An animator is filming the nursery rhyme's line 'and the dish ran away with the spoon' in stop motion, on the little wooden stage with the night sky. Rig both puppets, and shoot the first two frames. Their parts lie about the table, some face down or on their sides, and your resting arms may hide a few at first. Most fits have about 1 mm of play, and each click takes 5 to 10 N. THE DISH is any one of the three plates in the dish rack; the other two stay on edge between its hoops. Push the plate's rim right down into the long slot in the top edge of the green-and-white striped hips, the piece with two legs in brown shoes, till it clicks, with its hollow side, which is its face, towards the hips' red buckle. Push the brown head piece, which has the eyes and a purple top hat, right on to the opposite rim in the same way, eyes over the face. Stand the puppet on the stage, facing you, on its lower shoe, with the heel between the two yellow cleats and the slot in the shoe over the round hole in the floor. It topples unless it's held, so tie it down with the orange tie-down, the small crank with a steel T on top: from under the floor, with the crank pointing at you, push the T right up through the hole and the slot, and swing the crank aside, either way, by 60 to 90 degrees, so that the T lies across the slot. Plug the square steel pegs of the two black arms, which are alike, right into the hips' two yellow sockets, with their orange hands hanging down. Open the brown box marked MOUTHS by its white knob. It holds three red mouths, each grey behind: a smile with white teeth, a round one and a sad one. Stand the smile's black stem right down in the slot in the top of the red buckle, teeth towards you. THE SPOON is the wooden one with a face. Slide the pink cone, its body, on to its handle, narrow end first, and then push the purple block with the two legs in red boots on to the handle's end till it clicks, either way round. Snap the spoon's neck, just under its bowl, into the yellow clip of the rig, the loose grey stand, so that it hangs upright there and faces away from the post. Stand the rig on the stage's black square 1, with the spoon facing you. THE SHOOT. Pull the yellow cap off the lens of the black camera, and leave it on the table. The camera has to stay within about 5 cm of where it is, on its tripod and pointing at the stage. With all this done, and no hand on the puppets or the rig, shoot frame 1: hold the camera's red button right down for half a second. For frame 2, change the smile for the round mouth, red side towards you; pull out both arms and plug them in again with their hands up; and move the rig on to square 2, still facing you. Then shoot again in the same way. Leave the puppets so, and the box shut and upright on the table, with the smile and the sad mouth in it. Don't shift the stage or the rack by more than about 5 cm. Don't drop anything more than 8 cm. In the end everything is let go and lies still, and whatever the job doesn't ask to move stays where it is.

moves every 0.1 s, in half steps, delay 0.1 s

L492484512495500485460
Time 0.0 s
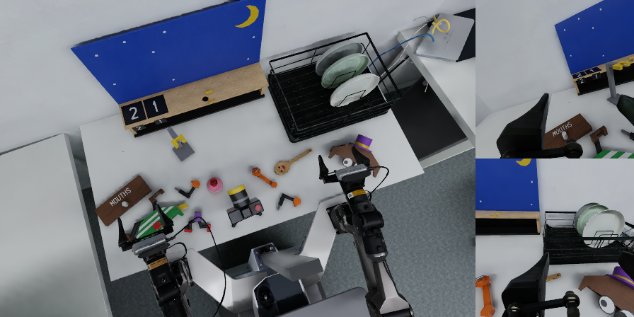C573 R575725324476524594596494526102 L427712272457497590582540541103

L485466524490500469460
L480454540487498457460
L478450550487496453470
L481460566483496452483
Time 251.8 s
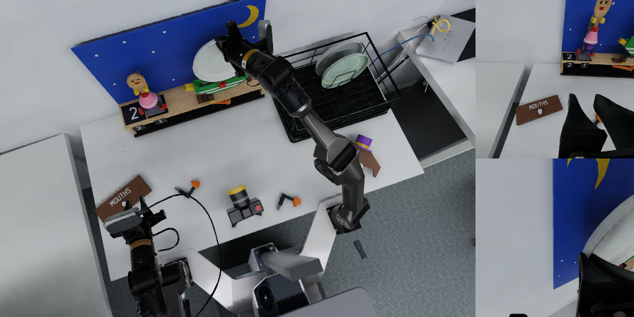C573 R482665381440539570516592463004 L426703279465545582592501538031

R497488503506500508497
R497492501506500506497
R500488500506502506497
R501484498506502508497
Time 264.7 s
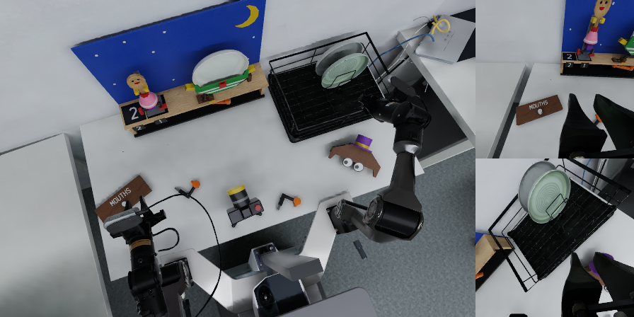C573 R600716357495586551589527463026 L426703279465545582592501538031

R530494504514496490500
R537510502510496491500
R530494511514498490500
R530494511514498490500
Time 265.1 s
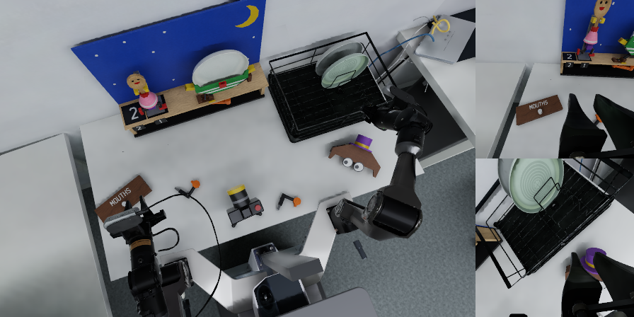C573 R604725352493590543591524465026 L426703279465545582592501538031

R533500507513498492500
R537514502510496491500
R530498512513498492500
R528502512512498491500
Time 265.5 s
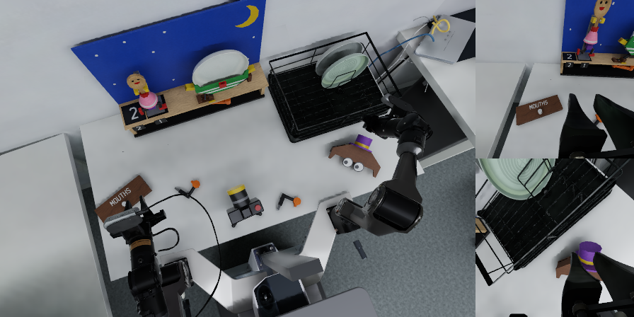C573 R607733348490592538592523467026 L426703279465545582592501538031

R530504511512498491500
R532510507510498491500
R530504511512500491500
R528496516514500490500
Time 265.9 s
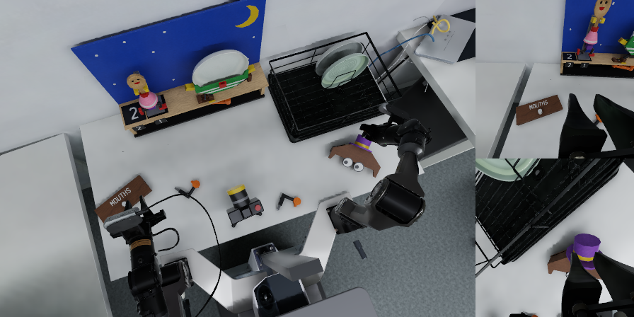C573 R609743343487594530592523469026 L426703279465545582592501538031

R527490520516502491500
R526484524517502489500
R526480528517502489500
R525476530517504489500
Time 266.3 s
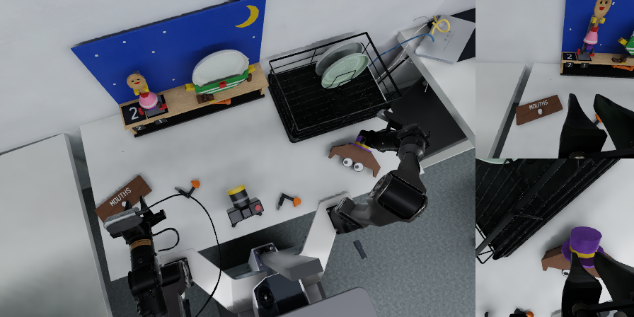C573 R609748340484595526593524471026 L426703279465545582592501538031

R525474530517504487500
R525474530517504487500
R527474531517504487500
R527474533517504487500
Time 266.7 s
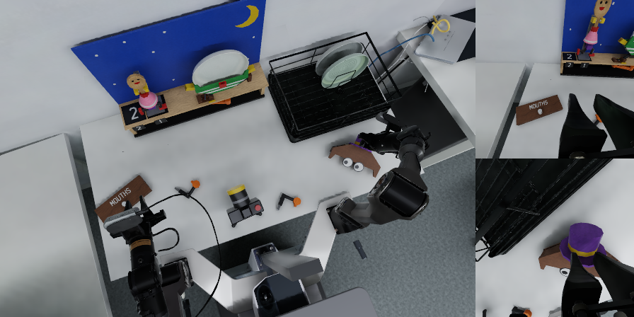C573 R609750338483595525593524471026 L426703279465545582592501538031

R526470535519504488500
R525466538520506486500
R525462538522506486500
R525462538520506486500
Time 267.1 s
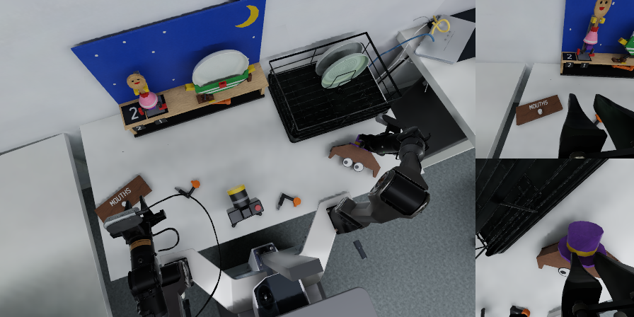C573 R610751338482596524593524471026 L426703279465545582592501538031

R525462538520506486500
R524462540520506486500
R522464535519506488500
R515470529513504492500
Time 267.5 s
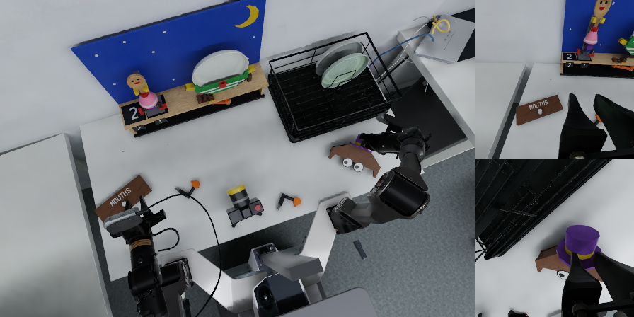C573 R611750339486595527593522471026 L426703279465545582592501538031

R509480518508502496500
R501490509
R499496502
hold
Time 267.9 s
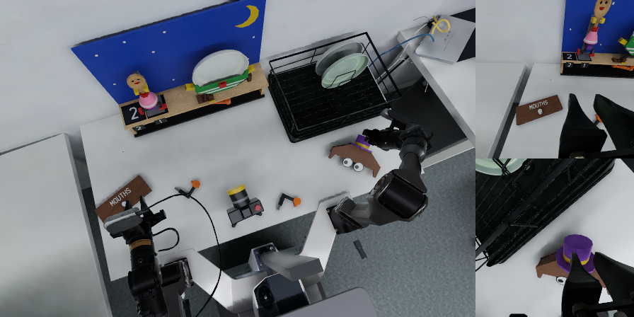C573 R613747342489594532593521470026 L426703279465545582592501538031

hold
hold
R498500499500498500540
R498500499500498500540
R498500499500500500536
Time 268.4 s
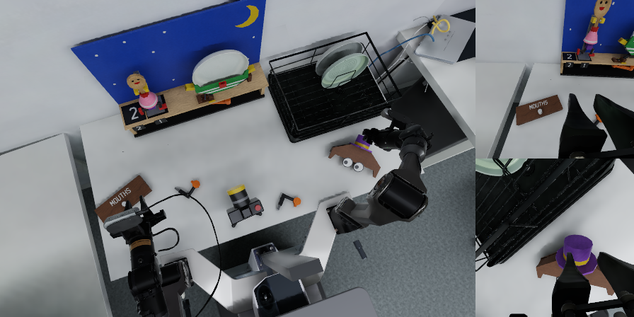C573 R613747342489594532593521470049 L426703279465545582592501538031

R498500499500500500517
R499502497500500500506
R501502498
hold
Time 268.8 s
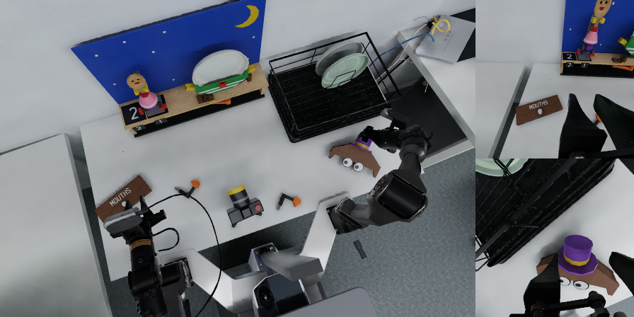C573 R613746342489594533593521470075 L426703279465545582592501538031

hold
R496520505
R496536511
R496540511
R497542509
R497538508
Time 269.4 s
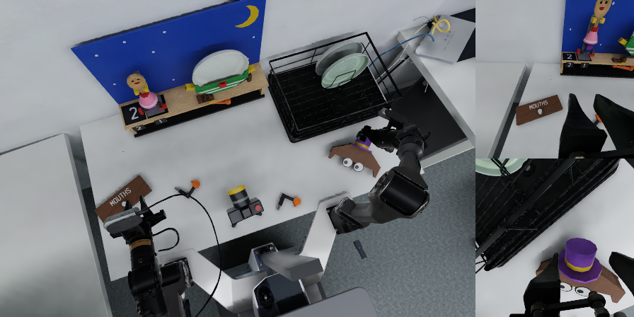C573 R612750344489594533593521471075 L426703279465545582592501538031

R498536506
R498532506
R499526504
R499526502
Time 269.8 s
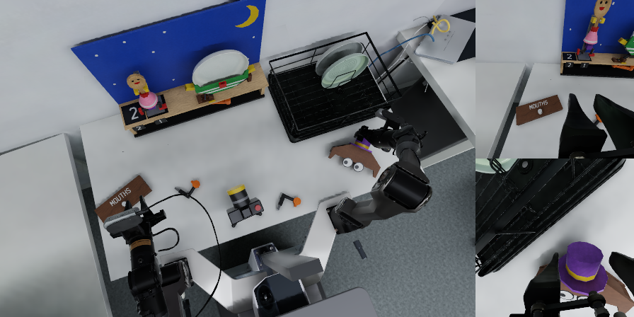C573 R612754346489594534593521471075 L426703279465545582592501538031

R497526501
R497528501
R498524499
R499518497
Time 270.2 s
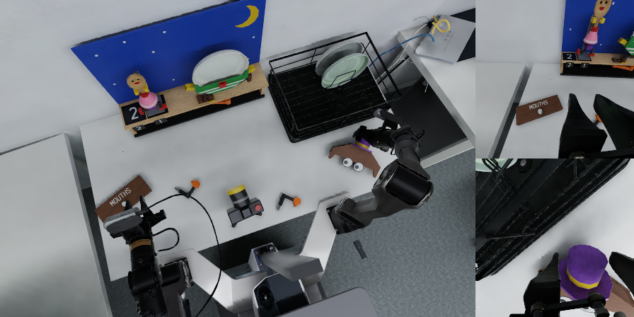C573 R612756347489594534593521471075 L426704279465545582592501538031

R498514495
R498512493
R500512494
R499510496
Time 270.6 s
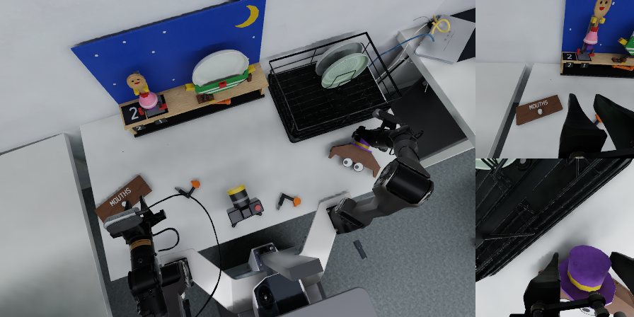C573 R611757347489594533593521471075 L426703279465545582592501538031

R501506498
hold
hold
hold
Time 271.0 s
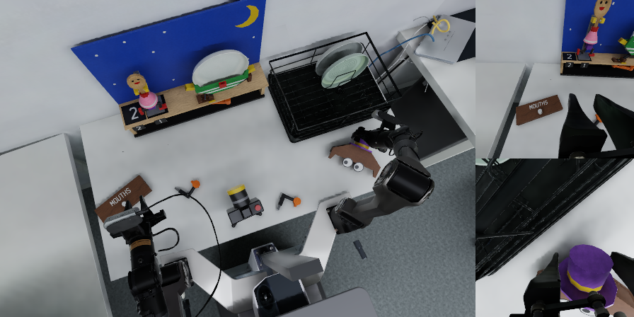C573 R611758347489594533593521471075 L426704279465545582592501538031

hold
R500500500500500500460
R500500500500500500460
R500500500500500500460
R500498500500500500460
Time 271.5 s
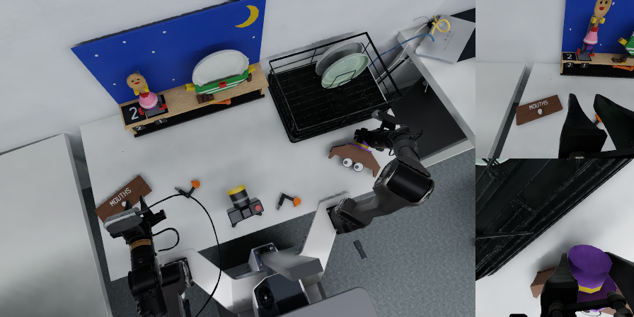C573 R611758347489594533593521471054 L426703279465545582592501538031

R500498500500500500460
R500500500500500500460
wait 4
R498474499
R497446501
R495416507506496496490
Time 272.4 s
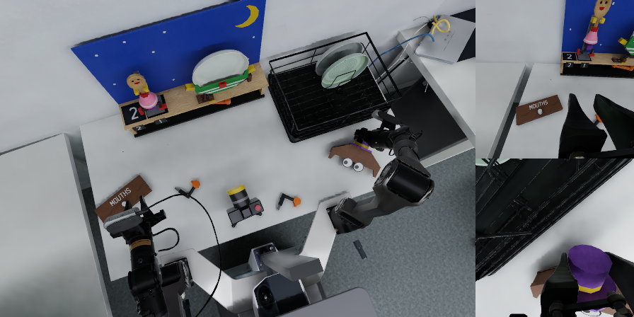C573 R611757347489594533593521471054 L426704279465545582592501538031

R492396510512492489490
R484378516521484482490
R476366521528480476490
R465358526530476475490
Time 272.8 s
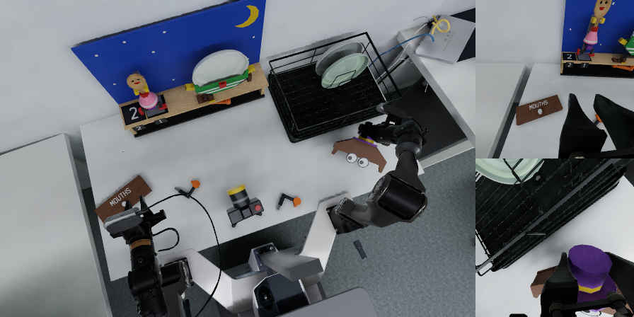C573 R609739349493591540596517478054 L426704279465545582592501538031

R459358526531474473490
R453360526530474475490
R446362526529474476490
R442364526531476479490
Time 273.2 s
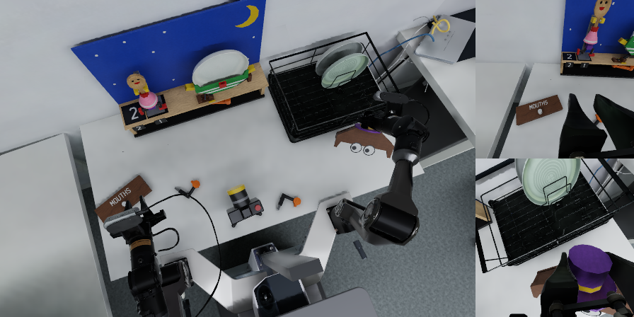C573 R602718354497584554600506496054 L426704279465545582592501538031

R438364525532476482490
R434368526531476483490
R429368526530476487490
R425372527529476489490
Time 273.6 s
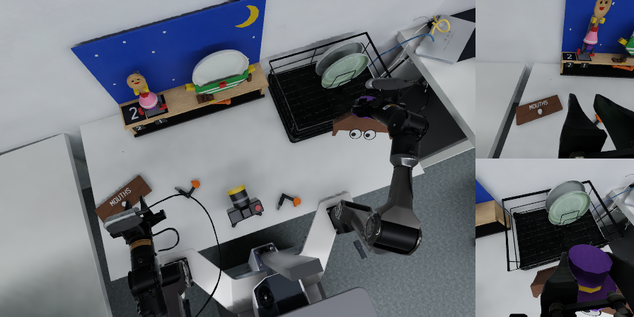C573 R592701358496576565600498509054 L426704279465545582592501538031

R421374525529476491490
R417380526529476495490
R412386527527478497490
R407394529525478500490
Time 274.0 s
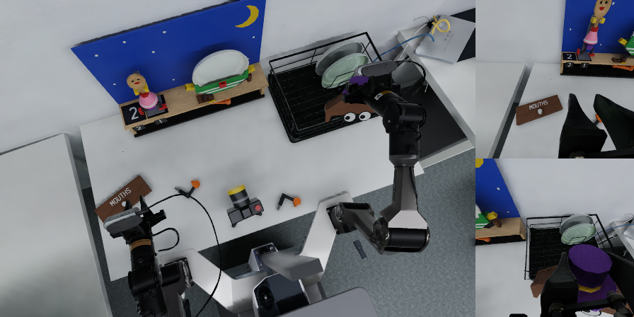C573 R578683363488566574597491523054 L426704279465545582592501538031

R405398530525480502490
R401404529523480506490
R397406528523480508490
R403420523521482507490
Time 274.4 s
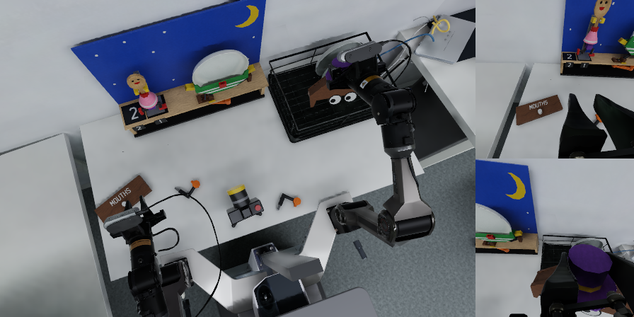C573 R559667369476556579593489536054 L426704279465545582592501538031

R413430518518486508490
R422436517516488508490
R451450513513494507490
R449452512514494507490
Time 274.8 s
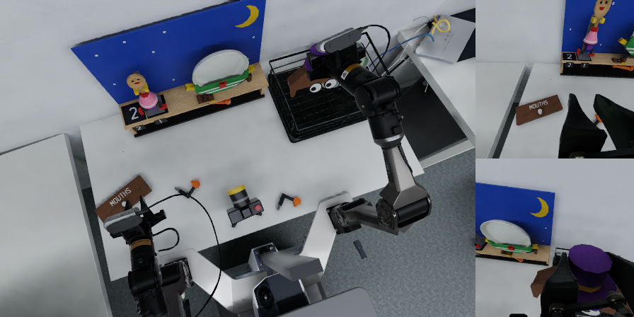C573 R546660371468551580590490543054 L426704279465545582592501538031

R439452510514492509490
R424446512516490510490
R418446511517490512490
R416448509516490514490
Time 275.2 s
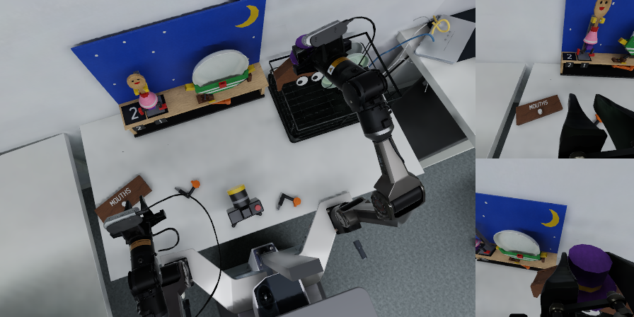C573 R534656373461546580587491548054 L426704279465545582592501538031

R416450509516490514490
R415452506516490514490
R415454506516490514490
R416456504516492516490
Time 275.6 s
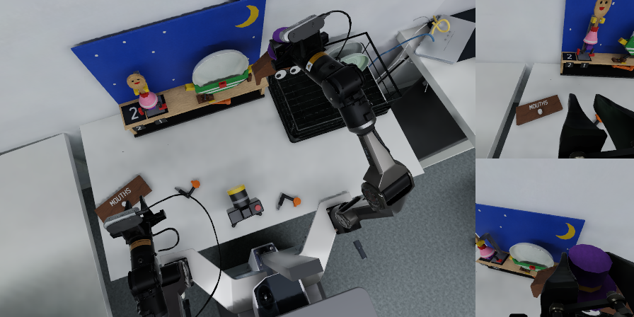C573 R519652375454540579584493553054 L426704279465545582592501538031

R416460503516492516490
R415462502515494518490
R415464502515494518490
R414466504517494519490
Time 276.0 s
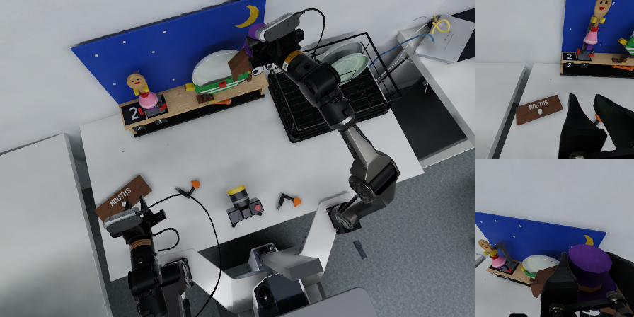C573 R506651376448534578583496556054 L426704279465545582592501538031

R415470506517494519490
R421470506517496519490
R446470502514498515490
R459472507516500516490
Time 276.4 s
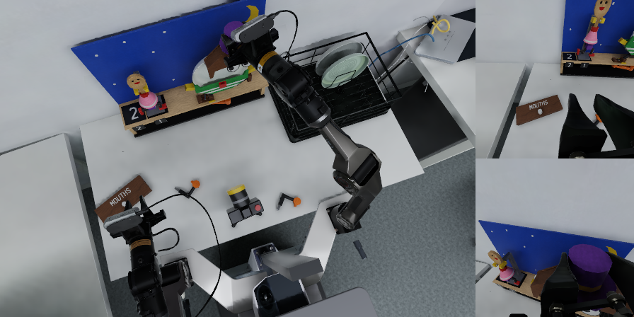C573 R491652377444527578581498559054 L426704279465545582592501538031

R468474512516500516490
R471474515516500516490
R472480513514500513490
R480478508512500513490
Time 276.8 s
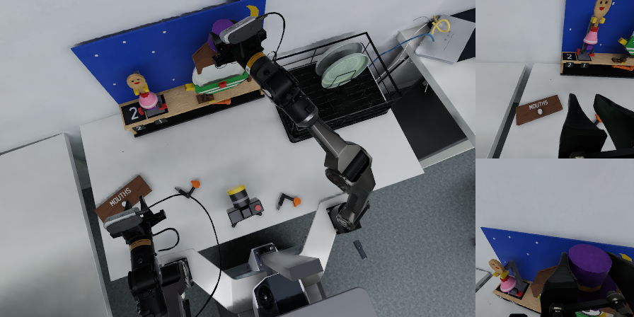C573 R484653380443520580581500558054 L426704279465545582592501538031

R488478504511500510490
R494480500510500508490
R496488501508500507490
R496496501507500505490
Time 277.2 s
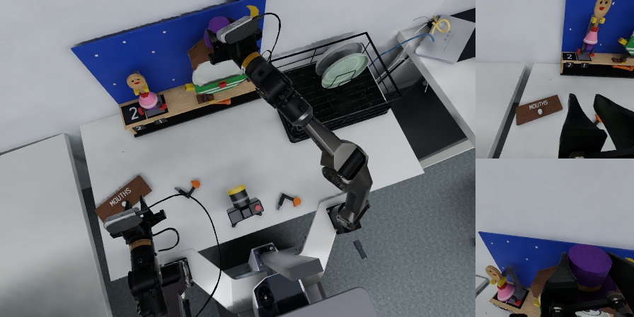C573 R483653382443516581582501558054 L426704279465545582592501538031

R496498501507500505490
R498492499507498505490
R499484496507498505490
R501476492507498505490
